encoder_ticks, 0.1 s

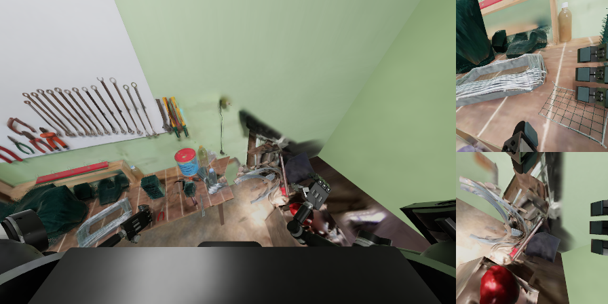R joints 105 -69 -125 -33 97 -92 -13, 524 -481 235, 61 19 -77, -19 98 9, 114, tips -112 -40 144, -161 -173 131, -137 -196 131, -110 -214 122. L joints -55 -72 -145 50 -119 -65 16, 341 659 40, 14 88 -45, 99 -10 12, 92, tips -112 51 140, -140 150 135, -118 175 136, -92 193 128. Torso joints 164. Base. Camera 40 2 991, 73 1 -68, 0 -100 -1
3239,1262,622,1670,3146,1004,1897,114,-112,-40,144,-161,-173,131,-137,-196,131,-110,-214,122,1419,1225,400,2613,694,1308,2229,92,-112,51,140,-140,150,135,-118,175,136,-92,193,128,164,0,0,2048

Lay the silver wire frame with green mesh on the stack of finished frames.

3239,1262,622,1670,3146,1004,1897,114,-112,-40,144,-161,-173,131,-137,-196,131,-109,-214,123,1432,1209,396,2626,690,1304,2235,92,-112,50,140,-140,150,135,-118,175,136,-92,193,128,164,0,0,2048
